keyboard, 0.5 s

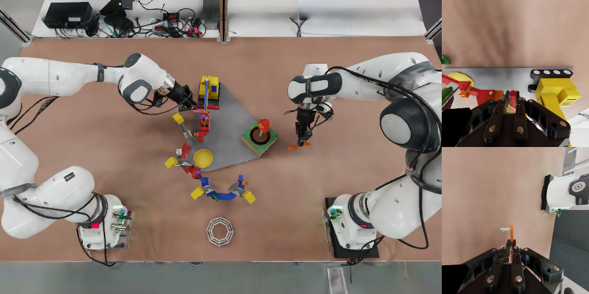R 360 982 377, 0 77 -64, 9 -64 -77, 5. L -127 944 551, 52 85 -4, 7 0 100, 16. Camera 1058, 0 94 34, 100 0 0

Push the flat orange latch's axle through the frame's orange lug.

R> a77 r100 w36 i7 e9 j20 x5 L> x16
